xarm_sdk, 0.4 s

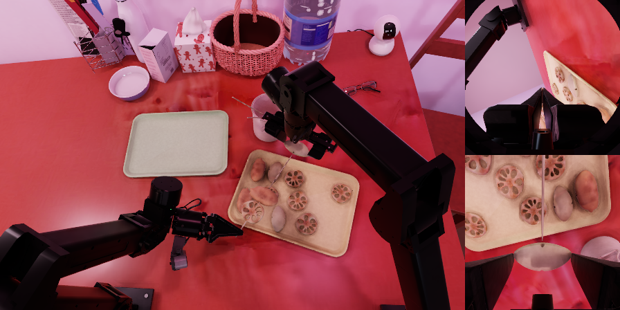R 385 -76 130, 10 -7 -99, 53 85 -1, 68. L 184 57 96, -5 -95 -31, 31 28 -91, 1. Camera 2 -4 778, 48 11 -87, 7 -99 -9
right.set_servo_cartesian([385.2, -75.6, 130.5, -179.6, 7.2, 147.8])
right.set_gripper_position(656)
left.set_servo_cartesian([183.8, 57.4, 96.4, -108.7, 16.2, 171.3])
left.set_gripper_position(13)

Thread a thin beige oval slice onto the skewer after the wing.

right.set_servo_cartesian([382.2, -73.9, 129.0, -179.6, 7.2, 147.6])
right.set_gripper_position(618)
left.set_servo_cartesian([183.9, 57.4, 96.3, -108.7, 16.2, 171.4])
left.set_gripper_position(0)
